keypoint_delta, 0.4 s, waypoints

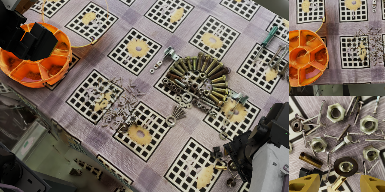R 237 700 107, 4 100 6, 42 4 -91, 38. L -216 438 313, 29 88 37, 78 1 -63, 94. Camera 749, 0 93 37, 100 0 0

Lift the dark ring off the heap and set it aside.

R504522501489502491492498482 L500500500
